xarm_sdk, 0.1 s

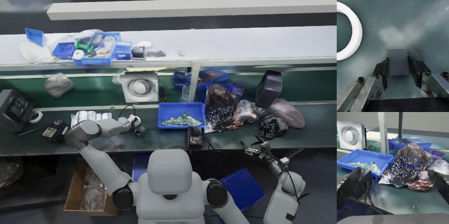R 294 -464 320, 90 34 -27, 35 -94 0, 100. L 516 231 14, 27 -20 -94, -60 -80 0, 30. Camera -163 -5 1275, 57 0 -82, -2 -100 -2
right.set_servo_cartesian([294.4, -464.5, 320.0, 179.5, -74.4, 21.0])
right.set_gripper_position(850)
left.set_servo_cartesian([516.1, 231.2, 13.7, -179.8, -19.8, -36.7])
left.set_gripper_position(258)

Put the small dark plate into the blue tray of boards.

left.set_servo_cartesian([526.3, 219.5, 53.6, -179.7, -20.1, -36.5])
left.set_gripper_position(160)
